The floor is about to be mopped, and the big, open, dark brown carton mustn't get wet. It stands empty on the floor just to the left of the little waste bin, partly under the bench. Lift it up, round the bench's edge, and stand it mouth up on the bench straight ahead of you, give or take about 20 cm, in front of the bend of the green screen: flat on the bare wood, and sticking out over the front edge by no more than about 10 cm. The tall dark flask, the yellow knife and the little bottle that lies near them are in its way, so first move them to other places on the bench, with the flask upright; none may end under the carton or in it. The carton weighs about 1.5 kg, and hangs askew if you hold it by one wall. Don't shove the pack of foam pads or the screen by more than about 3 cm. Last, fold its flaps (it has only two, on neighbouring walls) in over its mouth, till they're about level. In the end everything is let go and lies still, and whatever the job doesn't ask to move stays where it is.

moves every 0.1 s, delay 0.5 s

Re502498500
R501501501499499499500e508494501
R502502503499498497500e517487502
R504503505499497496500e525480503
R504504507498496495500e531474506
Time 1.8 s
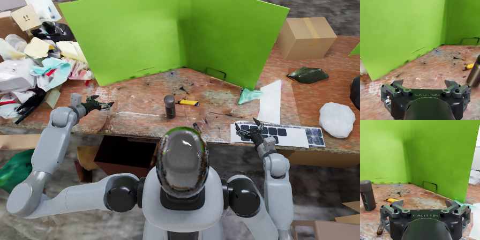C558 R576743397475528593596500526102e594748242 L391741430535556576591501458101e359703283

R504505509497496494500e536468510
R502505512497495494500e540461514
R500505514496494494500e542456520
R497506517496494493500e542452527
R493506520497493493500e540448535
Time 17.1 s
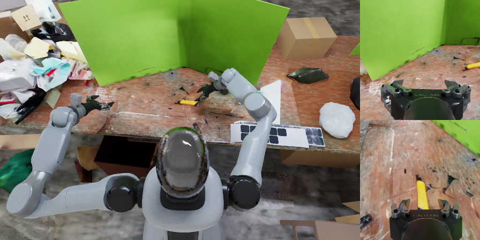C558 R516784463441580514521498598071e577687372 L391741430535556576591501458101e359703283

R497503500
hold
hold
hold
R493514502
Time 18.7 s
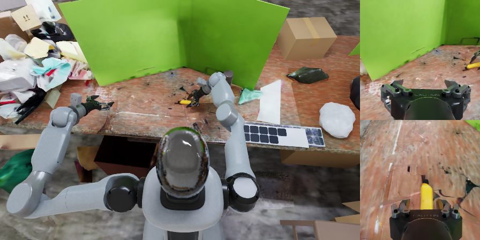C558 R501803463442581505510501599060e551712375 L391741430535556576591501458101e359703283

R499500500500500501468
R499487500
R498475500
R498465501e534452506
R496466495
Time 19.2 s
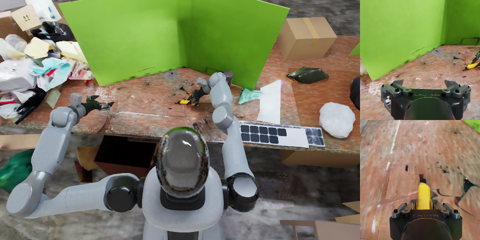C558 R503802465442581507511500599032e550713375 L391741430535556576591501458101e359703283

R494481495
R496493498
R498500499
hold
hold
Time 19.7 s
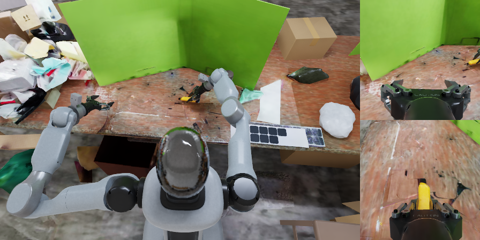C558 R504791465442581507512500599032e558703376 L391741430535556576591501458101e359703283

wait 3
R510499498500507500490
R522499495500513500490
R527498488499514500490
R521499486499514500490
R519500485499514501490
R522499487499514501490
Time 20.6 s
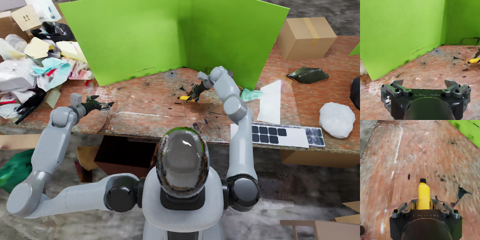C558 R504790466442581510516499599032e564696375 L391741430535556576591501458101e359703283

R523499488499514501490
R522498489499514501490
R522498489499514501490
R522498490500514501490
R523499490500515500490
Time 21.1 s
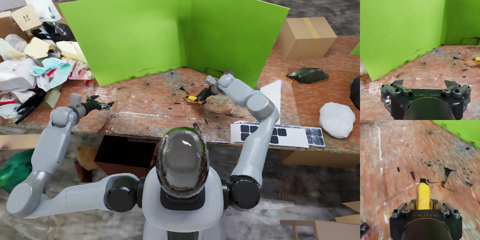C558 R519790462448581526544499590032e585685369 L391741430535556576591501458101e359703283

R523499489500515500490
R521498490500514501490
R523498490500514501490
R523499491500515501490
R523499491500515501490
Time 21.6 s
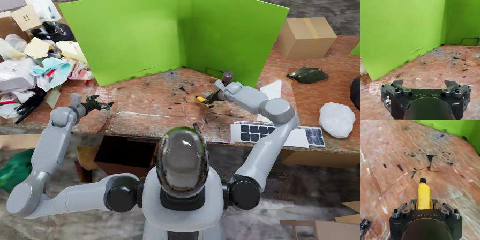C558 R534790459457581540567499574032e599682360 L391741430535556576591501458101e359703283

R522499491499514500490
R524498491500514500490
R523497492500515501490
R524499492500515501490
R522499493501514500490
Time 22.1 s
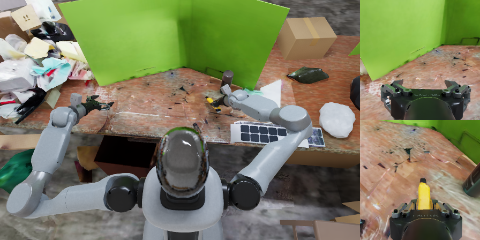C558 R547790455470581551586499552032e609681351 L391741430535556576591501458101e359703283

R522500493500514500490
R515507494500510501490e502501497
R509514497501506501490
R506523497500503500490
R501527498
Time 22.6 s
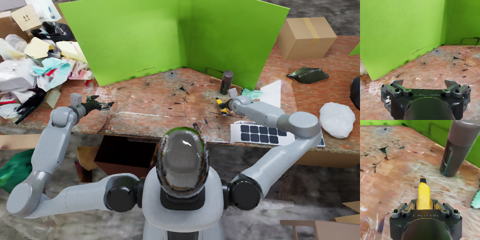C558 R561790451486581557597499526032e615682345 L391741430535556576591501458101e359703283

R501524499
R501518500
R501509500500500500527
R500503500500500500527
R500500501500500500524
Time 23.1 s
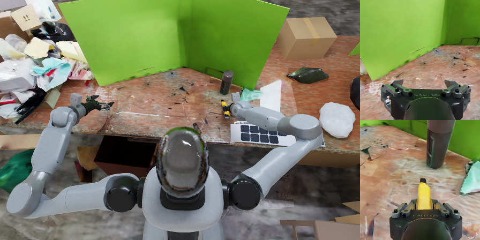C558 R566797450491581558599500515032e616684344 L391741430535556576591501458101e359703283

R500501500500500500508
hold
hold
hold
R501487490
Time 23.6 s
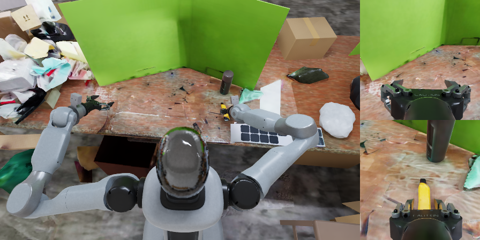C558 R566802450491581558599500515057e615686345 L391741430535556576591501458101e359703283

R502474481
R501465477
R498466476
R496466475
R495466475
R495479485
R496493495
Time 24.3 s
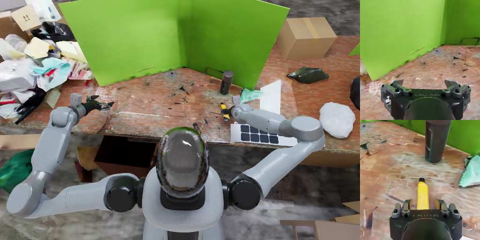C558 R568794444492581558599500515057e619683339 L391741430535556576591501458101e359703283

hold
hold
hold
R467500489497495500500e492496513
R400503455489484498500e474489541
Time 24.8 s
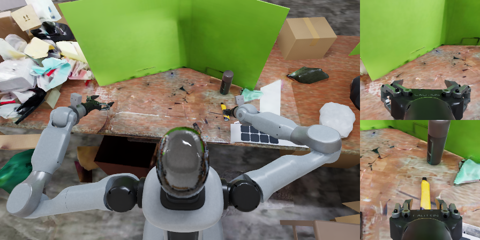C558 R566782435491581558599500515057e624679331 L391741430535556576591501458101e359703283

R356505417483472495500e457484560
R406503439489480497500e471490538
R451504456493487497500e481495521
R481503478497495498500e491498510
R487500488499496500500
hold
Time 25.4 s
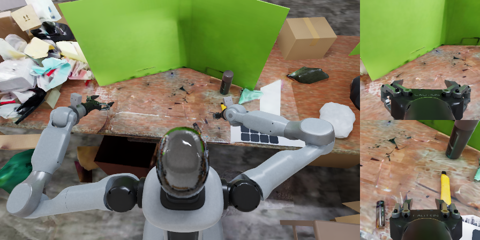C558 R534783418484589544594500534057e618676339 L391741430535556576591501458101e359703283

hold
hold
hold
R498513507
R495527513
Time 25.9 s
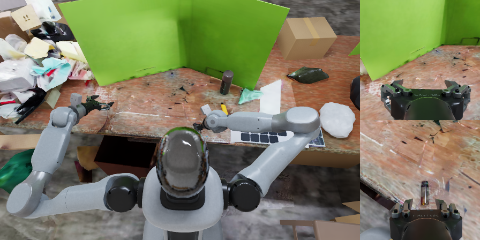C558 R522784406482591536590500545057e610674349 L391741430535556576591501458101e359703283

R495532512
R495532513
R494533515e481512519
R495531513e482511517
R499517507500500500460
R500506502500501500460
R499501500500501500460
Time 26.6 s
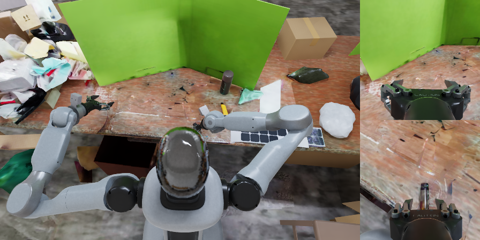C558 R519794412482591537589500545057e606678354 L391741430535556576591501458101e359703283

R499501500500500500471
R499501500500500500475
R499501499500500500475
R499501499500500500475
R499488499
